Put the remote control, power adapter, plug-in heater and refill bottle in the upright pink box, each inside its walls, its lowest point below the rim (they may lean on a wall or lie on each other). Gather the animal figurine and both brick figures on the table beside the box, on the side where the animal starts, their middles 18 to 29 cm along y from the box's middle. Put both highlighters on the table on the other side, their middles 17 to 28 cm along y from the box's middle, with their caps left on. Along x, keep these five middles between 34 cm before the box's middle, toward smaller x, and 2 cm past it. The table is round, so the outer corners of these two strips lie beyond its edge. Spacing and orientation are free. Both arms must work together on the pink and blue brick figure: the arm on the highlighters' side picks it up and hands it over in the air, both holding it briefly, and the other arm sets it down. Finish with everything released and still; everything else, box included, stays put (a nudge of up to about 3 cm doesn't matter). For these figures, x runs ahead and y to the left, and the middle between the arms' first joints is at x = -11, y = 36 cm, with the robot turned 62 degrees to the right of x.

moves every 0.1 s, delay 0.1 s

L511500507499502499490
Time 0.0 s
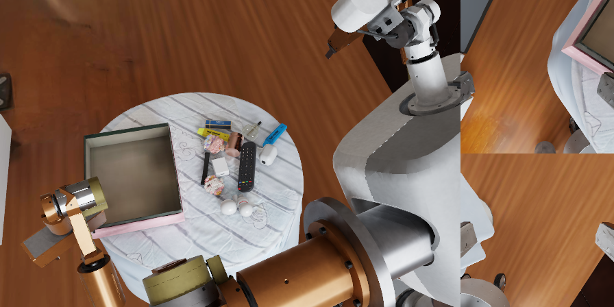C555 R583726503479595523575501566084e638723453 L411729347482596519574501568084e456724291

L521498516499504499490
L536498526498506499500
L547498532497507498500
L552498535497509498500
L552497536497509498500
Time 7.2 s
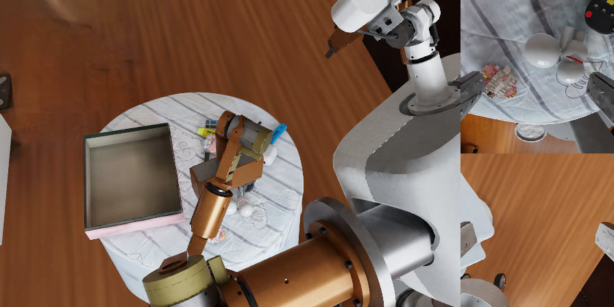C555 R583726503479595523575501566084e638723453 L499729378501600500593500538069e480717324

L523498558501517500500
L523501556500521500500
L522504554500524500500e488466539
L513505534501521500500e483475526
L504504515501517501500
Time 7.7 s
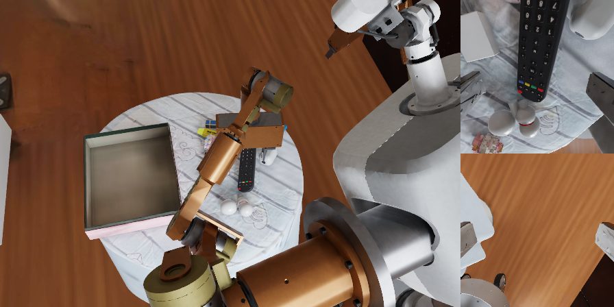C555 R583726503479595523575501566084e638723453 L513730408501600501600499496069e477703344

L501503505500509501500
hold
hold
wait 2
L498510499500500500494
L496519497500500500494
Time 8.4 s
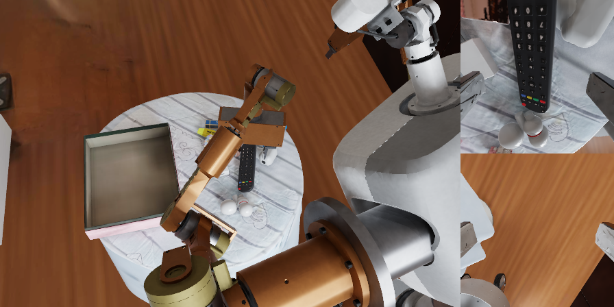C555 R583726503479595523575501566084e638723453 L513732409501600501599499488064e474701346

L496529496
L497534497e489508487
L498528498e489504492
L499519499
L500514499
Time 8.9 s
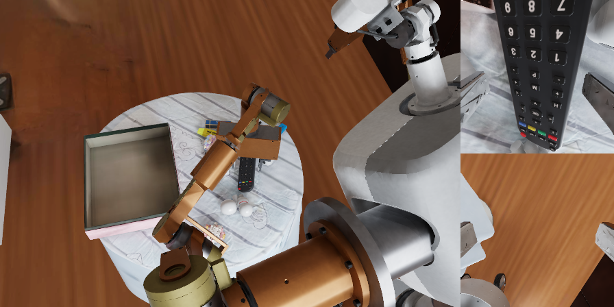C555 R583726503479595523575501566084e638723453 L512746408500600501599500488063e471705341

L500513499
L500507500500500500460
L500502500500500500460
L500500500500500500460e493496503
L500500500500500500460e493496503
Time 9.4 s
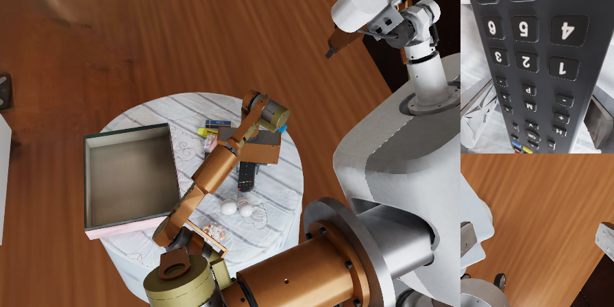C555 R583726503479595523575501566084e638723453 L512749408500600500599500488043e470705340

L499500500500500500460
hold
hold
L500486500
L500472500
L494456500
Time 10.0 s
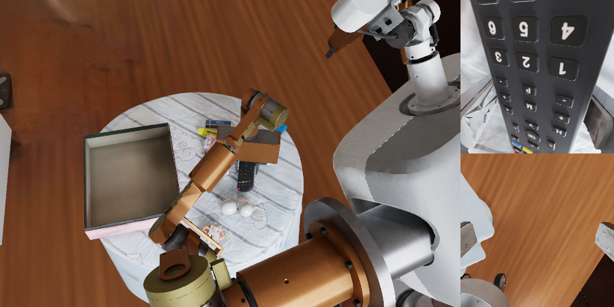C555 R583726503479595523575501566084e638723453 L510744407500600500599500489043e467703342

L488445499
L465463494
L444487489
L434498486
L436499486
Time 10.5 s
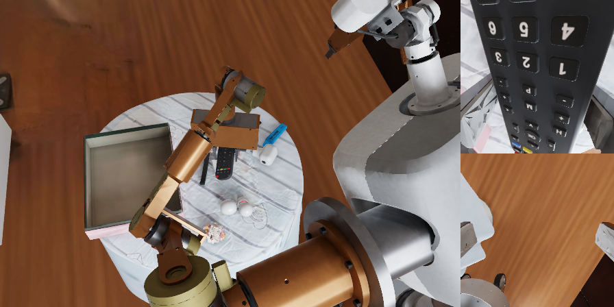C555 R583726503479595523575501566084e638723453 L494729404500600500599500488043e457699342

L436500486
L435501486
L435501485
L435500485
L450520489
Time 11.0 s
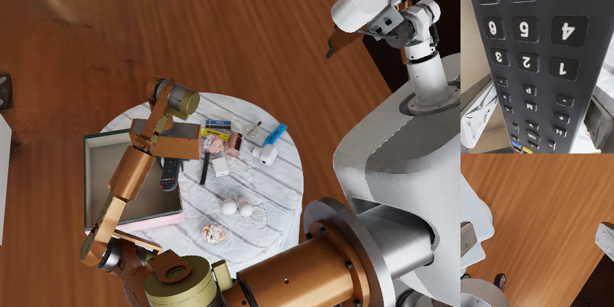C555 R583726503479595523575501566084e638723453 L457729397500600500599500488043e437699327

L465539492e492512471
L483539494e503514480
L496532497
L500524499
L500518500
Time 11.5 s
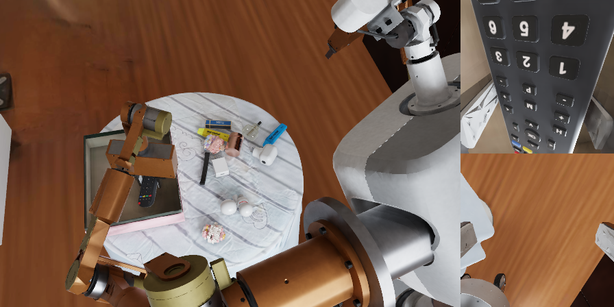C555 R583726503479595523575501566084e638723453 L448746395500600500599500489043e432702317

L501509500500500500527
L501502499500500500527
L500500500500500500521
hold
hold
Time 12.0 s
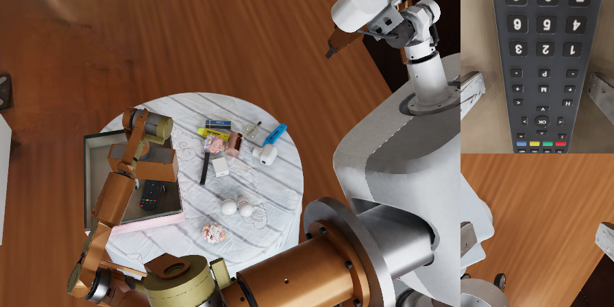C555 R583726503479595523575501566084e638723453 L448748394500600500599500489070e433703317

hold
L500486500
L500472500500499500500
L507456503503494503487
L514447505505489506487
L537463511505490506500
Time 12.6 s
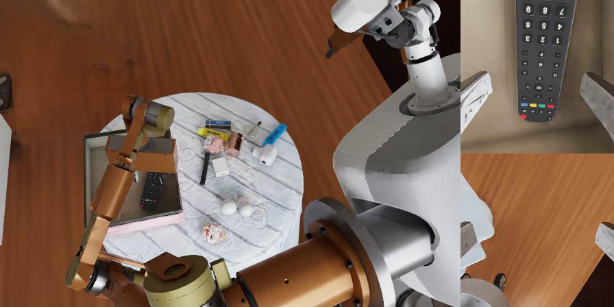C555 R583726503479595523575501566084e638723453 L450732395495600503600505498056e436701322

L555483515505491505500
L565495516505492504500
L564499516504491505500e554511526
L564500516504492504500e556509525
L565501516504493503500
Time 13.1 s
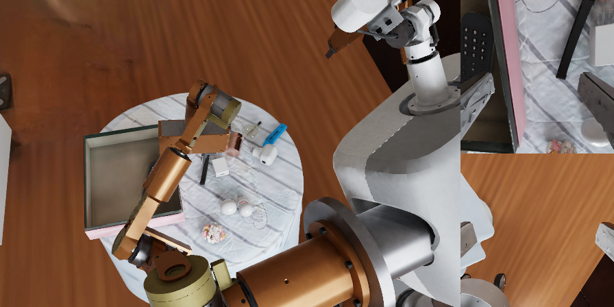C555 R583726503479595523575501566084e638723453 L481727403485598510598513516056e455704335

L548506512503493504500
L533511508503493504500
L517507503502496502500
L505502500
hold
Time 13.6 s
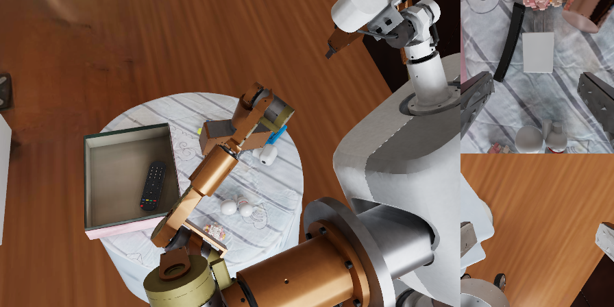C555 R583726503479595523575501566084e638723453 L497731406480597512595517526056e469706339

hold
L498509500502499495500
L496517499503499489500
L494529499502499489500
L494536501502498491500
L496530502501499495500
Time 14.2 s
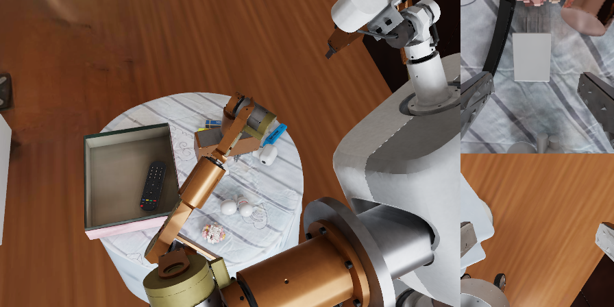C555 R583726503479595523575501566084e638723453 L495741407494598517596501528056e466710332

L497521502
L499516502
L499514502
L499507500500500500460
L498502499500500500460
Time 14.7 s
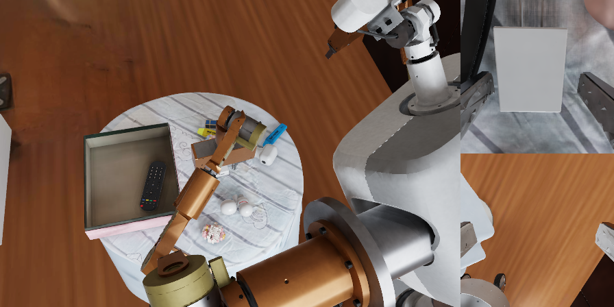C555 R583726503479595523575501566084e638723453 L495749408495599516596500528037e465713327

L499500500500500500464
L500500500500500500465
L500500500500500500465
L500500500500500500465
L500488500
L500477500
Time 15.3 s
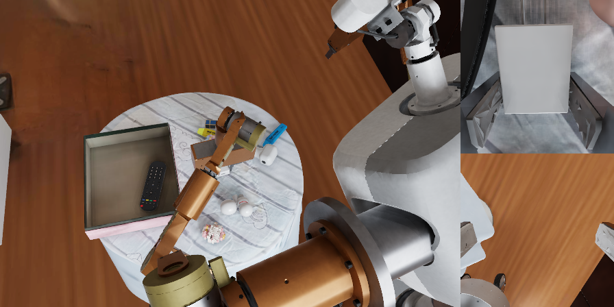C555 R583726503479595523575501566084e638723453 L494748407495599516596500528036e464712329

L498462501
L496449502
L475461507
L454479510
L442492510
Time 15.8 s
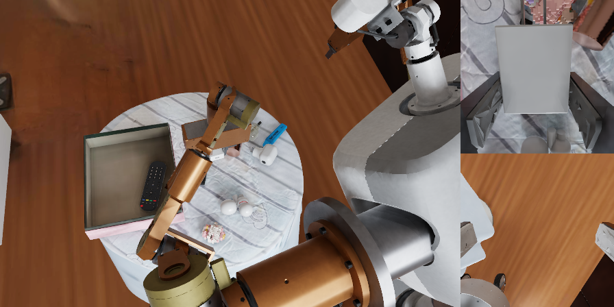C555 R583726503479595523575501566084e638723453 L484730410496599517596500528036e459706335

L442497511
L441499511
L441499511
L443502511
L443505511e480490496
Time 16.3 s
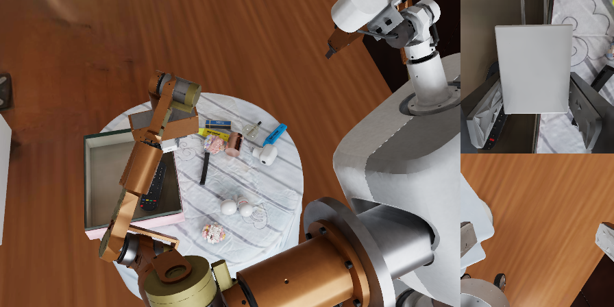C555 R583726503479595523575501566084e638723453 L457729415495599516596500528036e445701333

L462524507e493502491
L483542503
L494538500
L499526499
L500519499
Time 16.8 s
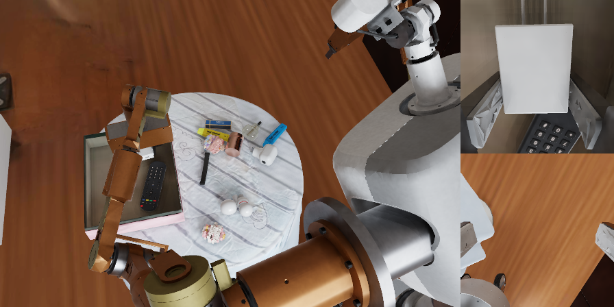C555 R583726503479595523575501566084e638723453 L443744418495598517596500529036e441702328

L500515499
L500508499500500500518
L501502500500500500518
L500500500500500500515
hold
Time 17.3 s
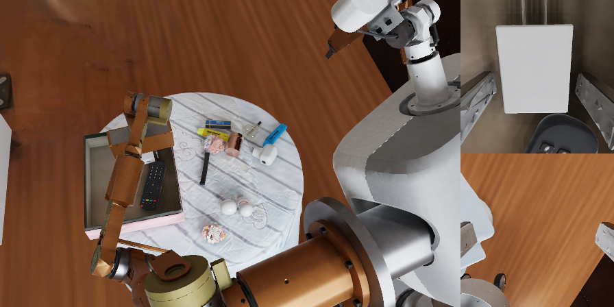C555 R583726503479595523575501566084e638723453 L443748418495598517596500529054e442703327

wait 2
L501490499
L501480497
L502467495
L502458493
L502463495
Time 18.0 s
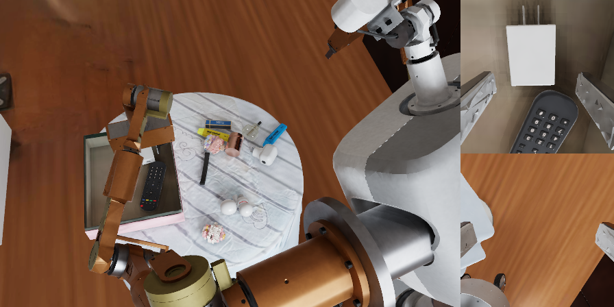C555 R583726503479595523575501566084e638723453 L444736416495599516596500528054e441701328

L501473497
L501486499
L500496500
hold
hold
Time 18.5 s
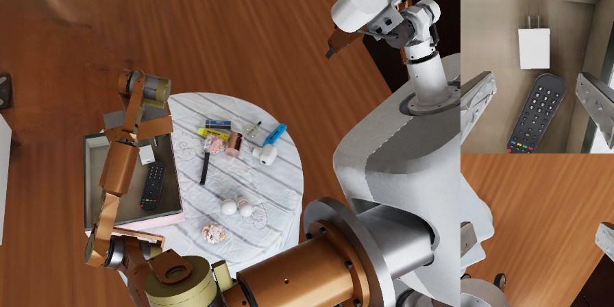C555 R583726503479595523575501566084e639723453 L444729415495599516596500528054e439699331

R502501501e502500501
R508501506501500499500e509499504
R517503513502501497500e518498508
R526503520503501496500e528496511
R535503525504501495500e537493514
R543501530505501494500e546489517
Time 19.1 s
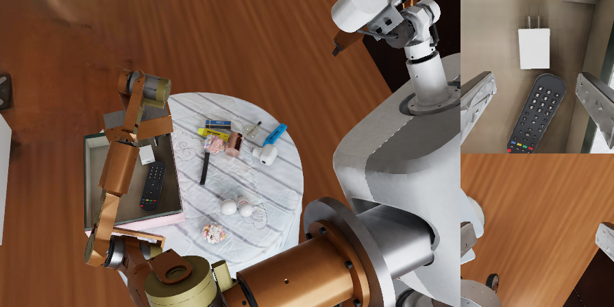C555 R593727510484595527576494565084e651720457 L444729415495599516596500528054e439699331

R549498534506500493500e553484519
R554493538507500492500e558477521
R557488540508499491500e562470523
R558480542509498490500e565461525
R558472543509497489500e564451527
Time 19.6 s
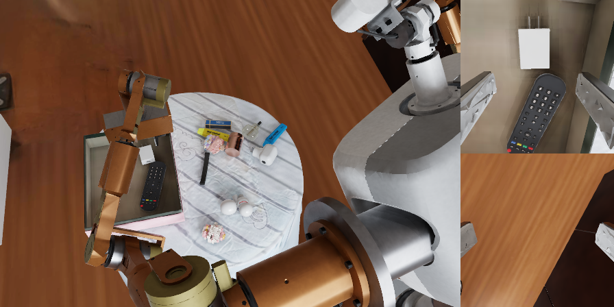C555 R621722530497592540572475564084e679706468 L444729415495599516596500528054e439699331

R554464544509495488500e561442528
R546456543510494488500e556432528
R535449540510492488500e548424528
R524443538509490488500e539415529
R509439534508488488500e527409530
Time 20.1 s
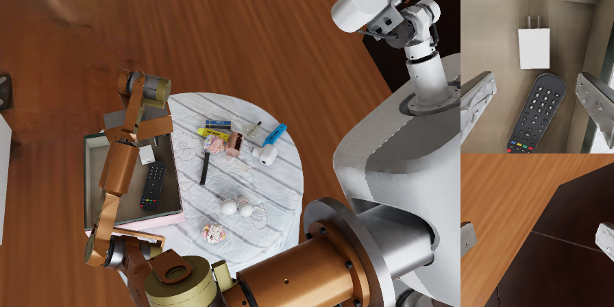C555 R642698552509583555556450566084e705670483 L444729415495599516596500528054e439699331

R492440529508486488500e512407530
R474442523507483487500e497404530
R457448515505482487500e480405530
R441456507503481488500e465409529
R427469496501479488500e450417527
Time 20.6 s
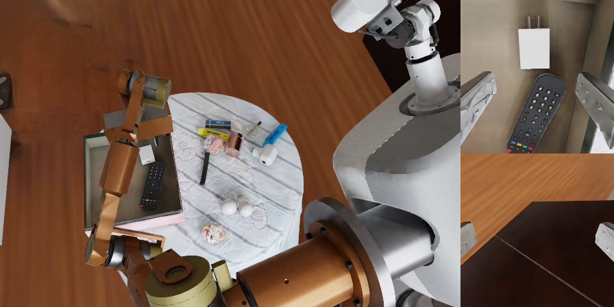C555 R626669563507574566522434572084e701624498 L444729415495599516596500528054e439699331

R416483485499478489500e437425524
R409496473496477489500e426436520
R405510460494477489500e416449516
R405525447492477490500e409461512
R411537435490478491500e408475506
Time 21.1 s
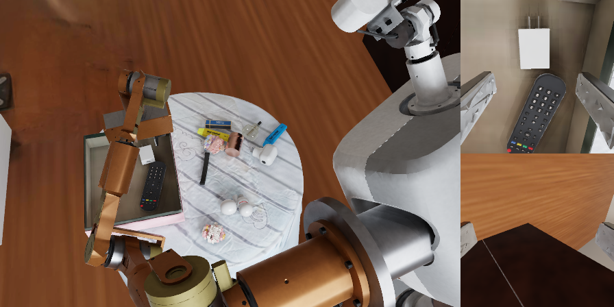C555 R578669546494580560479440577084e664593508 L444729415495599516596500528054e439699331

R417547424489479491500e405487501
R426554415487480491500e406499496
R437558407486481491500e410508491
R450558403485483492500e417516487
R462555402485485493500e426521484
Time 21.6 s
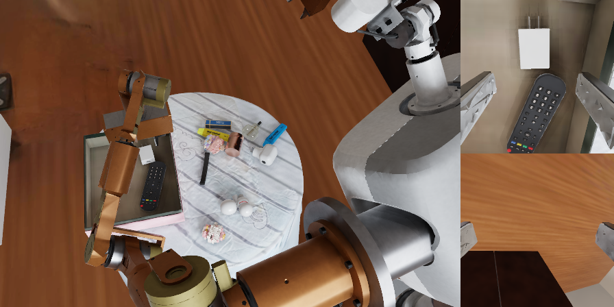C555 R541697501489593535444465575084e618591507 L444729415495599516596500528054e439699331

R472553402486486492500e431526480
R482548406486487492500e439528479
R490540414487489494500e450526479
R496535421488491494500e458525479
R500527433490493495500e466523481
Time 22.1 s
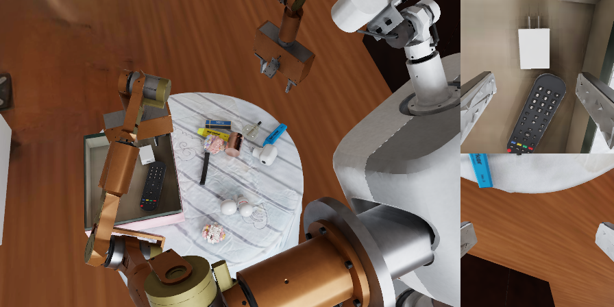C555 R531720455496599509426491566084e588603498 L444729415495599516596500528054e439699331

R501520446492495496500e474519484
R502514462494497497500e482514488
R502508478496498498500e490508493
R501503492e496503498
hold
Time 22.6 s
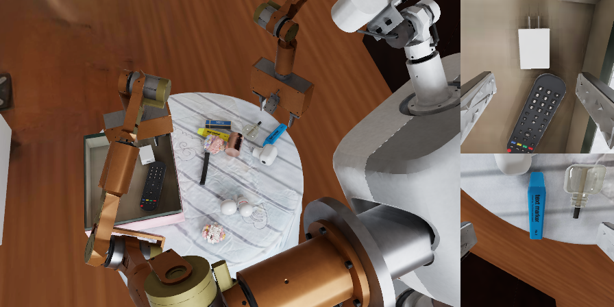C555 R532726437500600499422501562084e578610492 L444729415495599516596500528054e439699331

hold
hold
hold
R500512500501501501463
R501524500501501501463
R502536500500501500482
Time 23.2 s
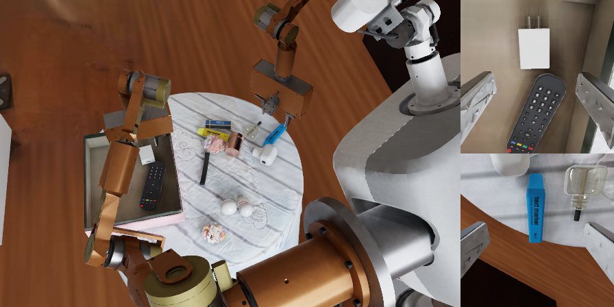C555 R532731437499600500422499563047e577613492 L444729415495599516596500528054e439699331

R501544499
R502537500
R501525499
R500518499
R500515500
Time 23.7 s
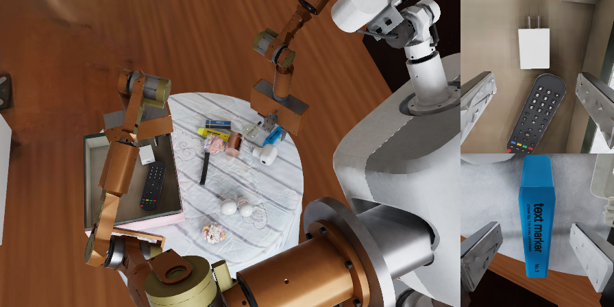C555 R532747437499600500423500563047e574623490 L444729415495599516596500528054e439699331

R501508500500500500460
R501502500500500500460
R500500500500500500473
R500500500500500500480
R500500500500500500480
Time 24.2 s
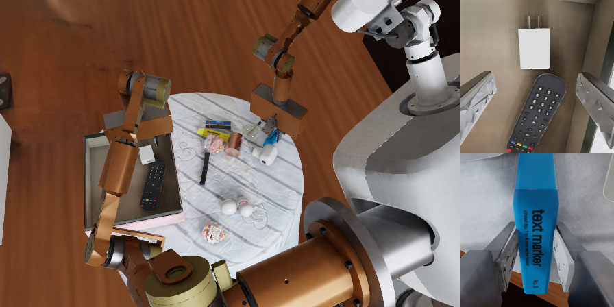C555 R532750437500600500423500564021e574625490 L444729415495599516596500528054e439699331

R500500500500500500480
R500489499500502500490
R499478500500503500490
R491472507500514500490 L508499500499494499526
R484470514500526500490 L515498500498488498526
R470476525500527500490 L535498502498487498507
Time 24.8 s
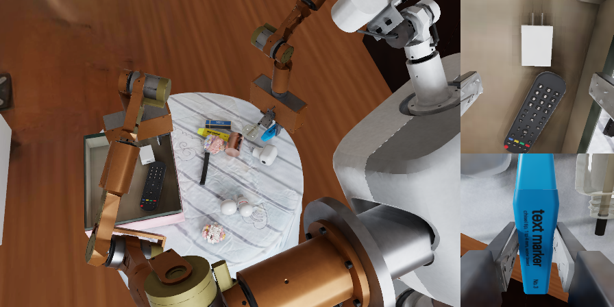C555 R529739439500600500438500578021e575621491 L446728415495599514593499537080e443700333

R460484533500526500490 L552498503498487498500
R456492537500523500490 L560499503498489498500
R456498537500520500490 L561500503498490498500
R456505536500522500490 L562500503498488498500
R457510535500524500490 L561500503497486498500
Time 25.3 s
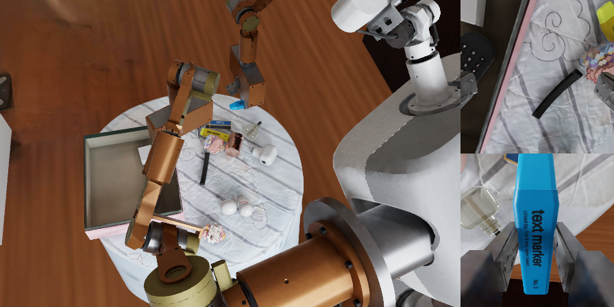C555 R506735460500600500477500597021e574623489 L476727416495599510581498559080e462702341

R467519527500526500490 L561500503497485498500
R476525519500527500490 L561500504498485497500
R488524508500519499490 L561500503498487498500
R496519502500511500490 L561500503498489498500e534492512
R500516500500505500490 L561502503498488498500e529490511
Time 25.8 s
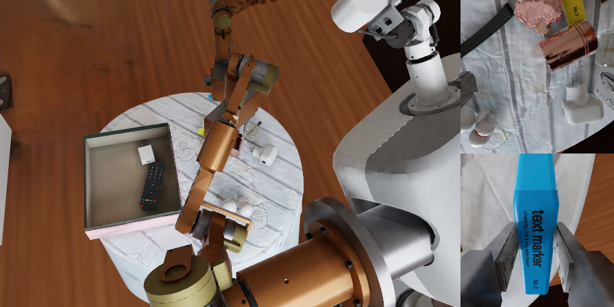C555 R495746469500600501516499599021e568633484 L508728417497600504562498578080e485701348

R500514500 L557504503498487498500
R500508500500500500521 L540506502497486498500
R500502499500500500521 L524507501497486498500
R500500500500500500515 L511504500499493499500e497497503
L502501500e495499501
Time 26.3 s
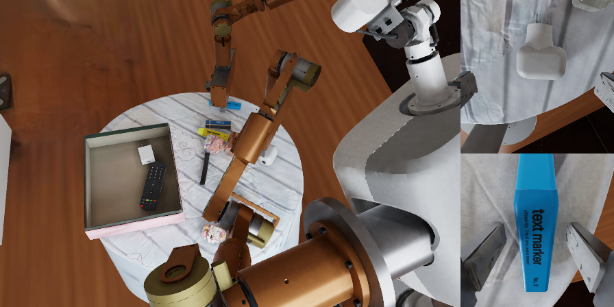C555 R495749468500600500517500599041e567636483 L526730418500600500544500590080e496698351

hold
hold
hold
R500489500 L499509502
R500478500 L499519504500498500500
R500463501 L499528503
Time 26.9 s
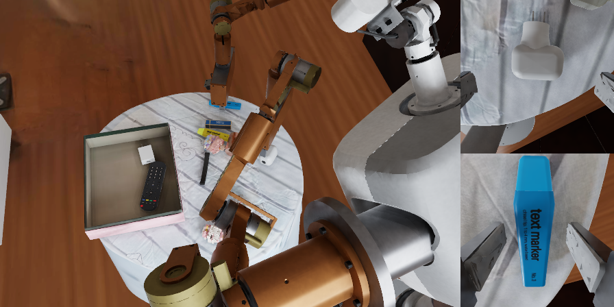C555 R495745468500600501516499599041e569632484 L526734419500600500543500590080e493698351

R501450501 L500534502e482504496
R517455508 L500527500e478501499
R535466515 L497518500
R547480522 L499514500
R551490522 L499512500e488499501
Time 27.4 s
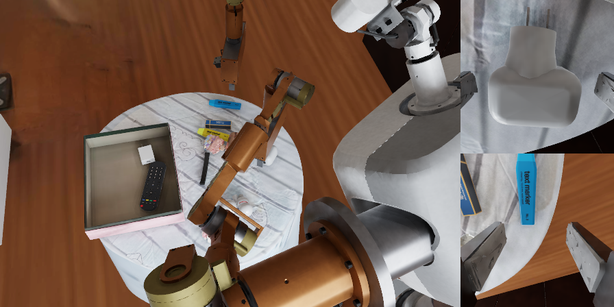C555 R508726472500600500516500599041e580617494 L525746420500600500541500591080e488700349

R551495523 L500507500500500500460e484496504
R552499523 L498502500500500500460
R551501522 L499500500500500500460
R550503521 L500500500500500500460
R537506516 L500500500500500500460e488493505
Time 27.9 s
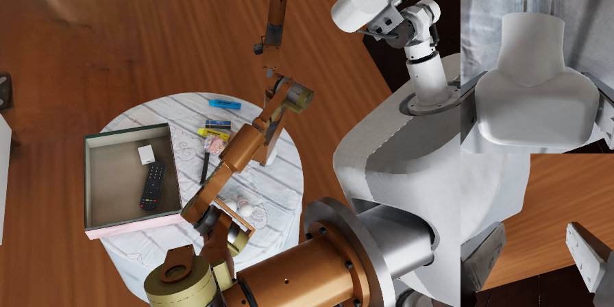C555 R533726482500600500516500599041e599611506 L526749419500600500542500591054e485699350

R525508511 L500500500500500500460e485491507
R512505505
R503501501
hold
hold
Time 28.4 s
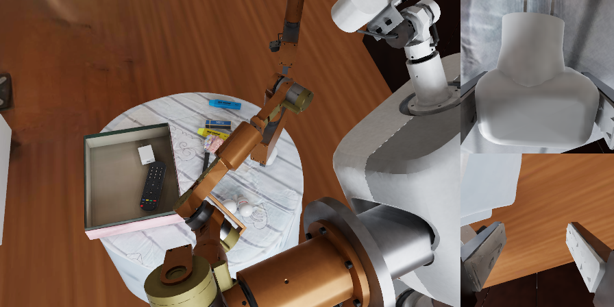C555 R542728487500600501517499599041e608610510 L526749419500600500542500591054e481697352

L499487500
L499474500
L486462497500502500490
L472454493500504500490e469484509
L456466490500504500490e457489500
L443479488501504500490
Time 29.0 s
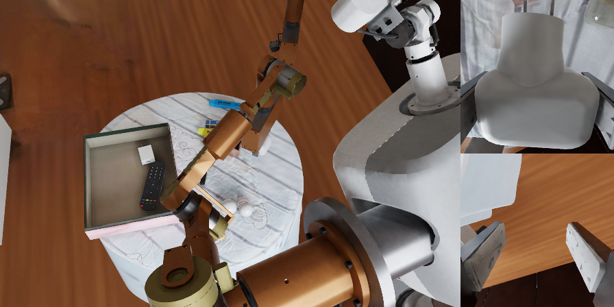C555 R542728487500600501517499599041e608610510 L515730417500600500546500589054e470693353

L438491486
L438497485500502500490
L438500484499503500490
L438500484500502500490
L438500485500502501490e467505473
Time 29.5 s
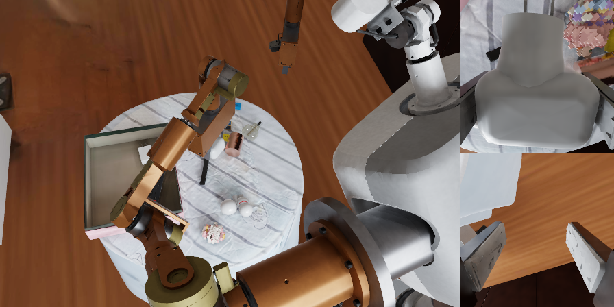C555 R542728487500600501517499599041e608610510 L483728410500600500551499586054e448693343

L437501484500503501490e470504473
L438501484
L438501484500502500490
L439505484500503500490
L439510484499502500490
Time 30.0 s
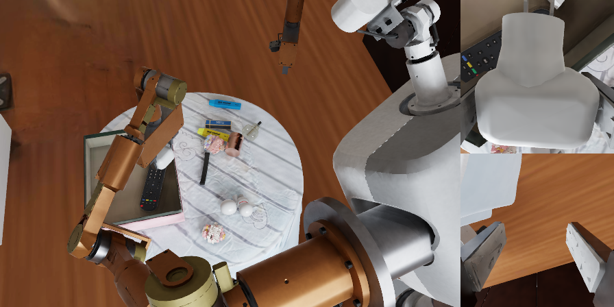C555 R542728487500600501517499599041e608610510 L450729402500600501556499583054e431693329

L447523486499502500490e483504472
L455534488500503500490e490509472
L475535492
L491529496500502500490
L497521498
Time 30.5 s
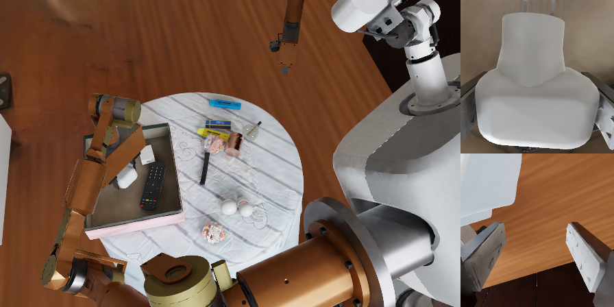C555 R542728487500600501517499599041e608610510 L431743397500600500559500581054e424695317

L500516499
L500509500500500500521
L500502500500500500521
L500500500500500500515
hold
